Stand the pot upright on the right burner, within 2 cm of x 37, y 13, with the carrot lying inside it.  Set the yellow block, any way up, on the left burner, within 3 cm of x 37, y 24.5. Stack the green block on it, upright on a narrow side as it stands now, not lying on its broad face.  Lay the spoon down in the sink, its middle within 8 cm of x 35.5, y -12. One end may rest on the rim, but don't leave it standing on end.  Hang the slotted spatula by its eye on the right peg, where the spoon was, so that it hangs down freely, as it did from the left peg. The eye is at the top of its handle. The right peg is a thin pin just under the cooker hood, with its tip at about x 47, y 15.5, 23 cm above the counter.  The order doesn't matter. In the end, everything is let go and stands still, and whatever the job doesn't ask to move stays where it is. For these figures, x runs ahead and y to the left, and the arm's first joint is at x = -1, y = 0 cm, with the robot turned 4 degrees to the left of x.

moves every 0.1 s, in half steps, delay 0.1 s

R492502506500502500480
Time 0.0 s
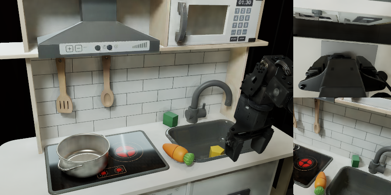C523 R551567359495599512411501455051

R486506511500502500480
R470508518501500501489
R459508524501502501500
R446512528499500501500
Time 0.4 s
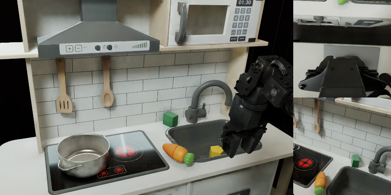C523 R548567360493599515409499459031

R439516530499500501500
R436518532500500500500
R435518534500500500500
R450514527
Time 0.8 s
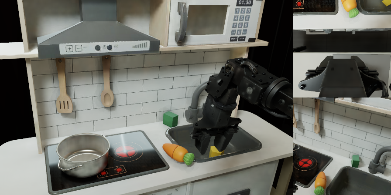C523 R536570366489598516407496463031

R450516527500500497500
R442518532503506500500
R438518531500502500500
R438520531499502499500
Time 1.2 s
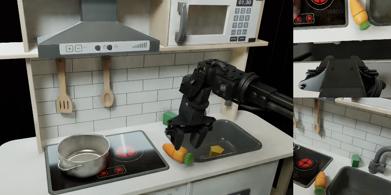C523 R523572372487598517406493467031

R438522534501504499500
R442520532501502499500
R441520531501502499500
R436522532501504499500
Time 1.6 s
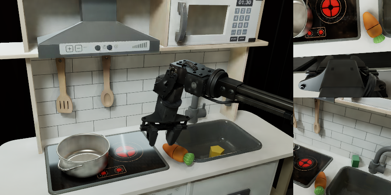C523 R512574378485597519404491472031

R443522531501504499500
R442524530501504499500
R439524532501504499500
R445522530501502499500
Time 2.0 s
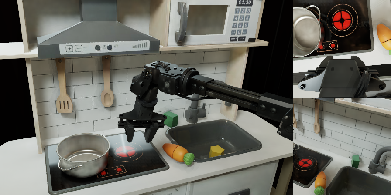C523 R501576384484596521403489476031

R453522527501502499500
R458520523
R465518518501502499500
R472516517
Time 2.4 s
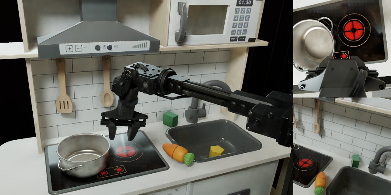C523 R492579388483596522403487479031

R477514514
R484512510
R487510510501500496500
R487510510
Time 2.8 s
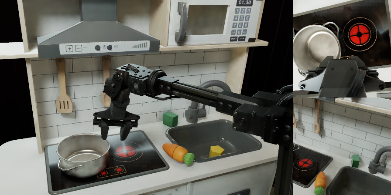C523 R488580390482596523403487480031

R487512510500502497500
R487512510
R487510510
R492508506
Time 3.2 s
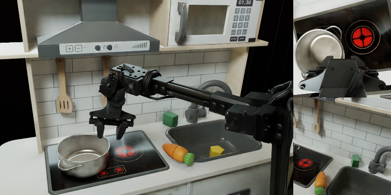C523 R485580392482596523403486481031

R497510503
R500508503
R500508503
R500508503
R500508503
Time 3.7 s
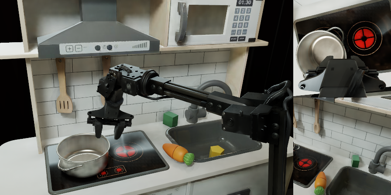C523 R485581392482596523403486481031

R500506500
hold
hold
hold
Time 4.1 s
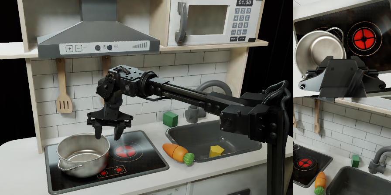C523 R485581392483596523403487481031

hold
R504520504
R508540506500502497500
R506546506
R503542506
R501536504
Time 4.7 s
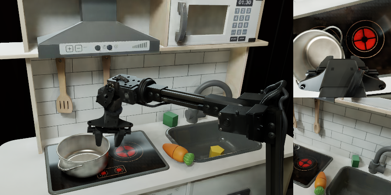C523 R485587393484596524403488480031

R501534504
R501522501499502501469
R503510503500502500469
R500506503500502500484
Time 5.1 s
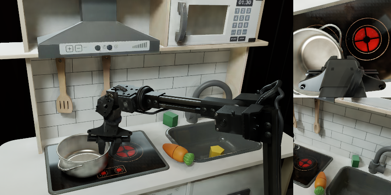C523 R485592393484596524403488481007

R501504501500500500493
R503502503500500500493
R503504503500502500493
R499478496500498503493
R493452493501494504493
R496444490
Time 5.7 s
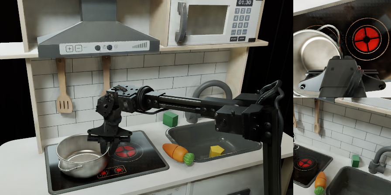C523 R485591392486596522402490480007

R497446494
R500462494
R499474496503498506493
R499482496
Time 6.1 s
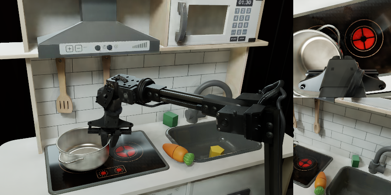C523 R485586392486596523402490481007

R499484496
R499484496
R499484496
R499488499
R499494499
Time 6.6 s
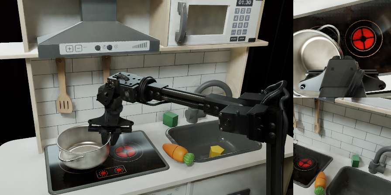C523 R485585392485596524403489480007

R499496499
hold
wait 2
R525498517499502499493
R551498531
